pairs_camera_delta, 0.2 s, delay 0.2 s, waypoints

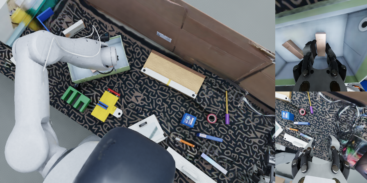R 467 293 1001, 12 -36 92, 98 21 -4, 41. L -140 -159 1295, -3 -9 100, 99 -11 2, 28. Camera 1272, 0 -17 -99

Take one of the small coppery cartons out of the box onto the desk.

R: position x=+0 y=+0 z=+0 rotation rx=+0.7 ry=+0.0 rz=+0.2 grip=-1 | L: position x=-1 y=-8 z=-48 rotation rx=+0.3 ry=+0.7 rz=-0.1 grip=-28
